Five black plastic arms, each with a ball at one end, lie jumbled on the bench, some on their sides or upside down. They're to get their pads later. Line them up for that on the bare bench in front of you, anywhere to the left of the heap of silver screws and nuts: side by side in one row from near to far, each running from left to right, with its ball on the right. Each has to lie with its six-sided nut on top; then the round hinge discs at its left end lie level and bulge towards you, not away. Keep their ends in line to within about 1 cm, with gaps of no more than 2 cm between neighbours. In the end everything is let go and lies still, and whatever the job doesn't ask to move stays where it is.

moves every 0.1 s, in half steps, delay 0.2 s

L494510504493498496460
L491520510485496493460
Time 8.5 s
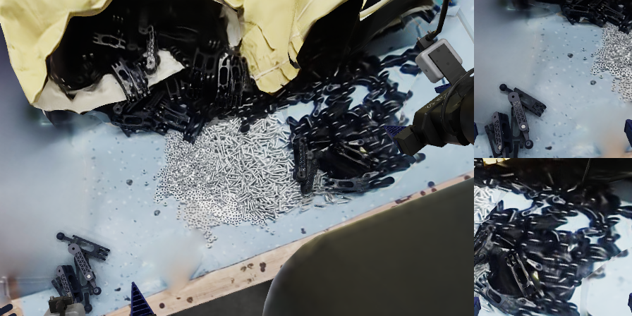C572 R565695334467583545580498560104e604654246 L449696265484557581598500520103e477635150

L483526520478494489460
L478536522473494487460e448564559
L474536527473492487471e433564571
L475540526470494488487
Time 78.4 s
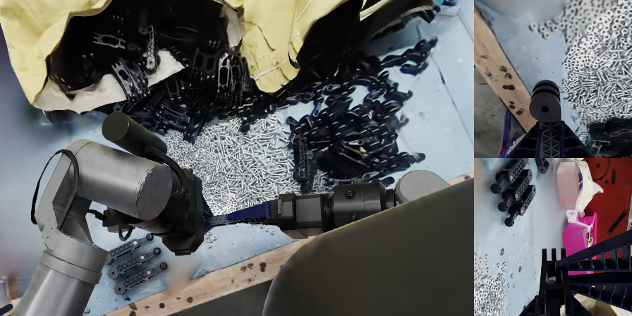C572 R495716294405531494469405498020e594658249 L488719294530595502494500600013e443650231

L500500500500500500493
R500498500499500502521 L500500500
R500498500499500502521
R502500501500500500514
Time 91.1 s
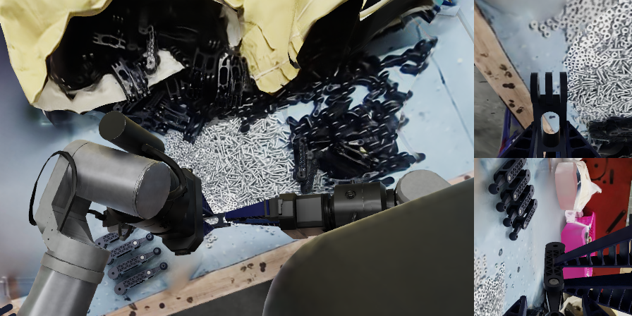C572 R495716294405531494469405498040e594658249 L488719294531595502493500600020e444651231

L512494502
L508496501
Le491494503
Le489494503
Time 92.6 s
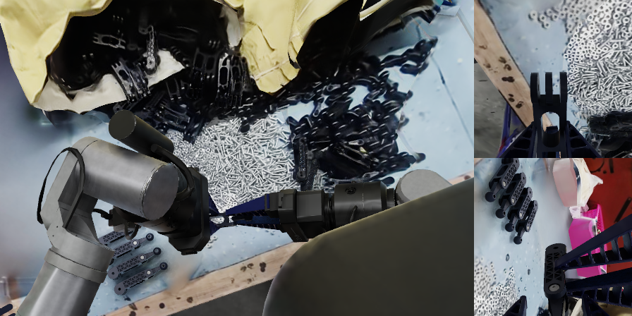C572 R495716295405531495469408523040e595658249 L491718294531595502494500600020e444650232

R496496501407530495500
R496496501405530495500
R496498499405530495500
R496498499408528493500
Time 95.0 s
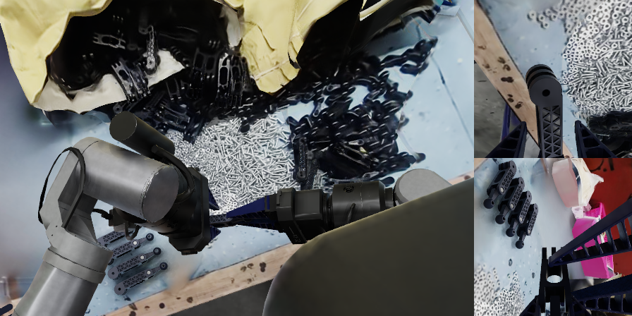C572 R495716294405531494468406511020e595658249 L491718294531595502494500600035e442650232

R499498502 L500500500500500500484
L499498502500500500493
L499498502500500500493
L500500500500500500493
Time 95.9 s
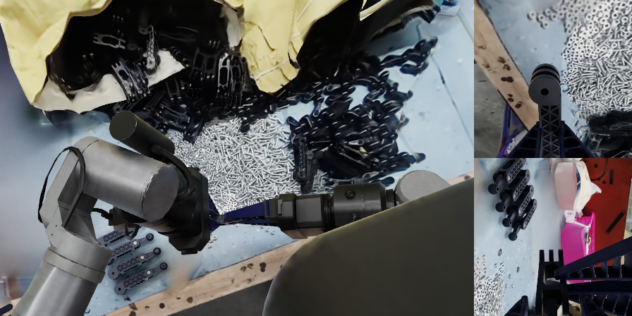C572 R495716294405531494469405498039e594658249 L491718294531595502494500600013e442650232

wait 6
L490502499
L479506500
L453516497
L436522496499498502490
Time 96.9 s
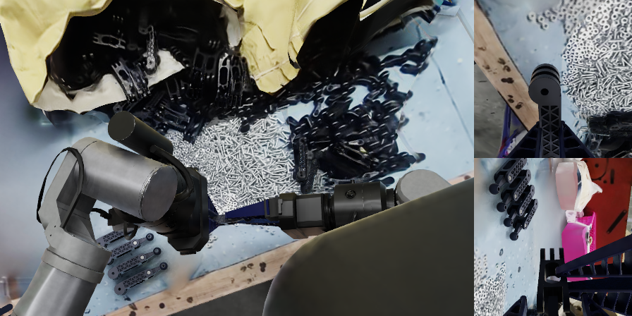C572 R495716294405531494469405498040e594658249 L490718294531595502494499600013e442650232

L449516496
L453516502496492505490
L441522506494486511490
L434522508494484513490
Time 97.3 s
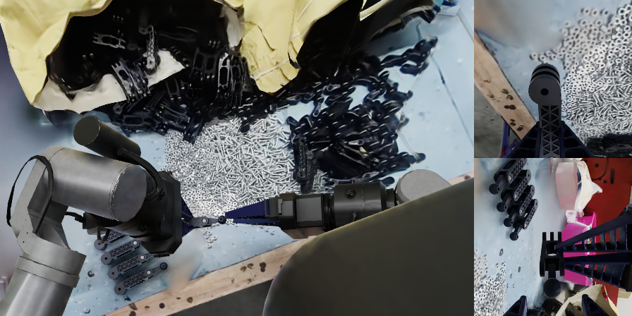C572 R495716294405531494469405498040e594658249 L479722293530595502493500600013e438649230

L438520511496482513490
L431522513495480515490
L440520510496482513490
L439520512498482514490
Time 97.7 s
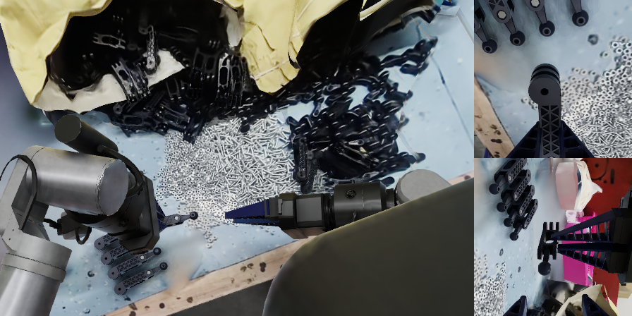C572 R495716294405531494469405498040e594658249 L465728295519598501478503598013e437647231

L435522513497480516490
L440520510496482513490
L442520511498482514490
L441520513500482515490
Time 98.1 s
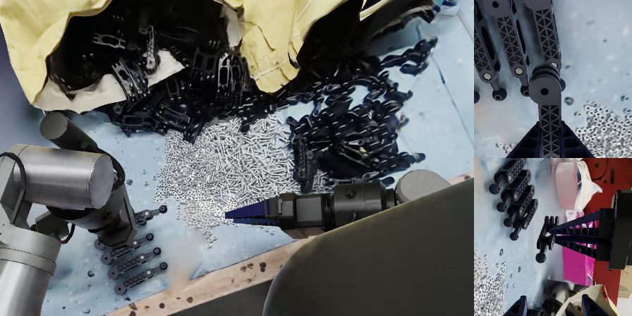C572 R495716294405531494469405498040e594658249 L453732297510600501467503594013e437646233

L449518509498484512490
L471510505498490508490
L492518504
L501526504
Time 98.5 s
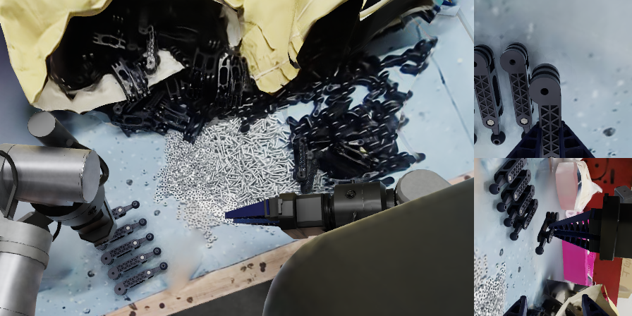C572 R495716294405531494469405498040e594658249 L442736299500600500455500589013e437645236

L500528500
L500522500
L502516501
L502512501
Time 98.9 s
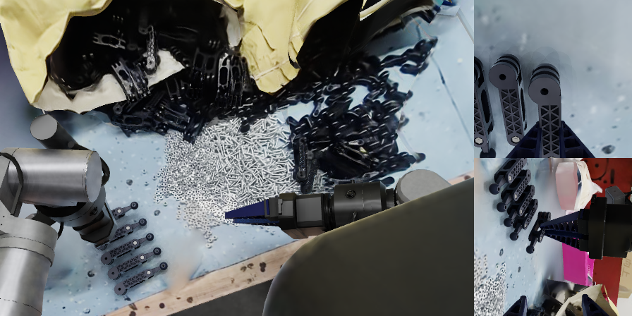C572 R495716294405531494469405498040e594658249 L441741299500600500455500589013e439645238

L501512503
L501512503
L501506503
L502506501
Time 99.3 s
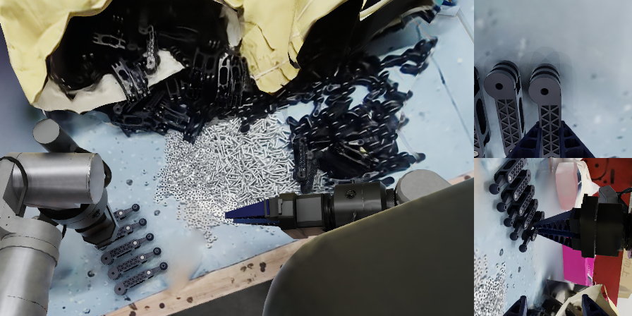C572 R495716294405531494469405498040e594658249 L441744299500600500455500589013e441645239

L501508503
L501506503
L501500503500500500514
L502500501500500500507
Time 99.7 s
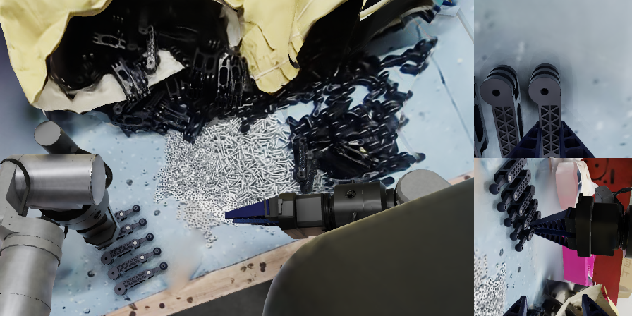C572 R495716294405531494469405498040e594658249 L441745299500600500455500589013e442645240

hold
hold
hold
hold
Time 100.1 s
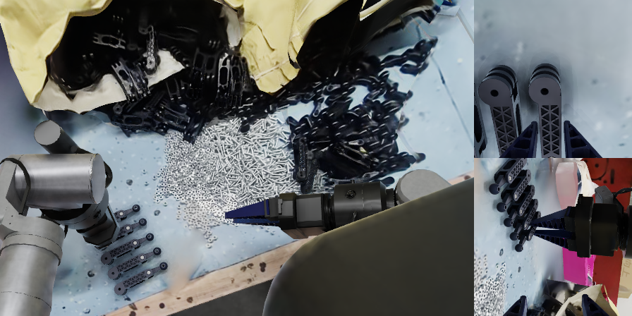C572 R495716294405531494469405498040e594658249 L441745299500600500455500589020e442645240

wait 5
L502488501
L502476501
L499448496
L501426492
L514418488503502499530
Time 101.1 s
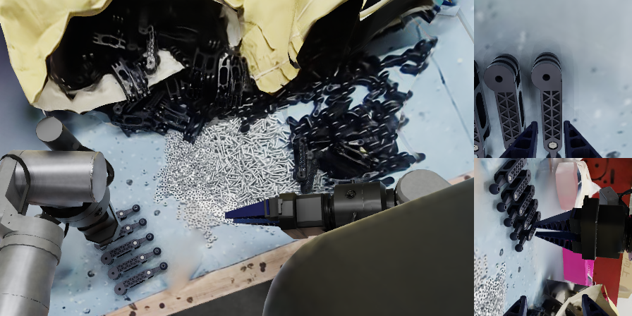C572 R495716294405531494469405498040e594658249 L442741299500600499454500589020e440645238

L526422477503500499530
L524438476502500501517
L519450481
L511466487
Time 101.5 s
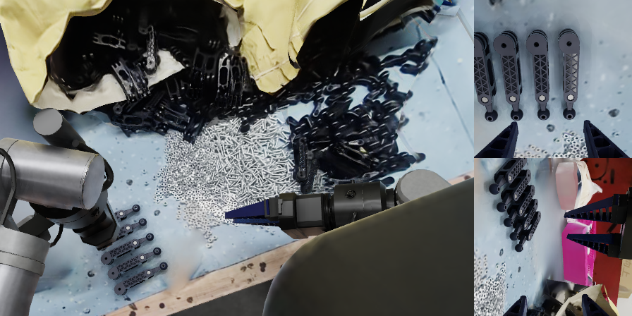C572 R495716294405531494469405498040e594658249 L446726295500600500454500589048e434645232

L505480491
L500492494
L497498497
L496498499
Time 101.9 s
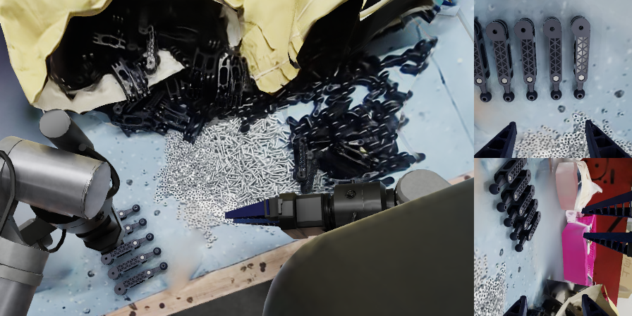C572 R495716294405531494469405498040e594658249 L448720293500600501454499589049e432645229

L496498499
L496500499
L496500499
L496500499
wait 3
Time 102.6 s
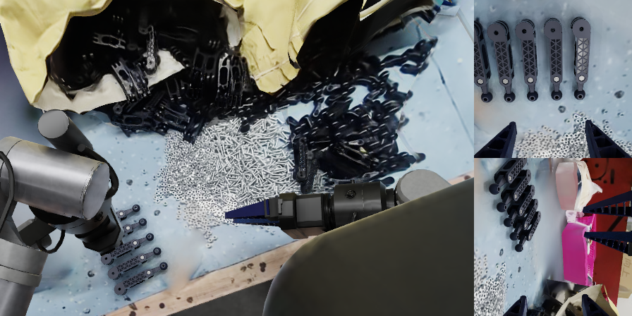C572 R495716294405531494469405498040e594658249 L448720293500600500454499589049e432645229

hold
hold
hold
hold
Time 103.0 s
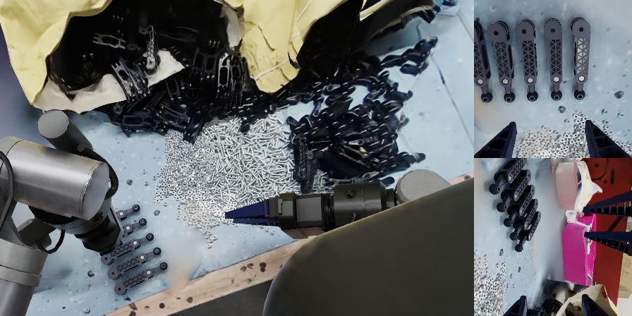C572 R495716294405531494469405498040e594658249 L448720293499600500454499589049e432645229

hold
hold
hold
hold
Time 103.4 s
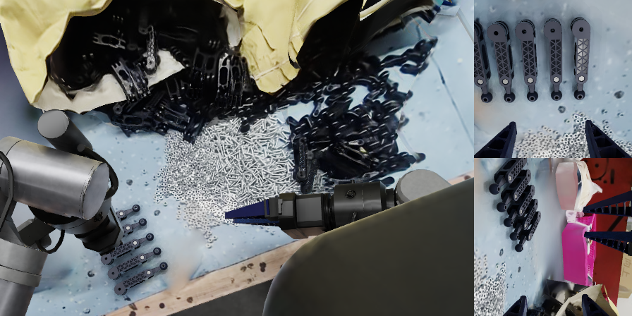C572 R495716294405531494469405498040e594658249 L448720293499600500454499589049e432645229

hold
hold
hold
hold
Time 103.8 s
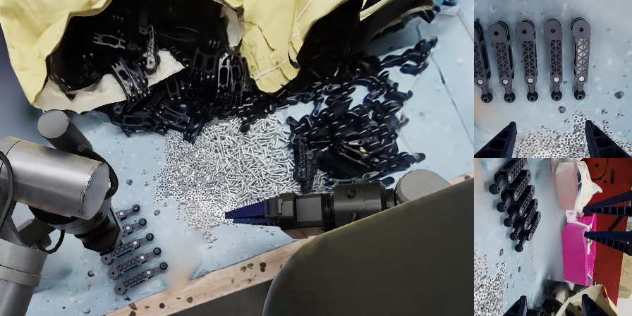C572 R495716294405531494469405498040e594658249 L448720293499600500454499589049e432645229

done
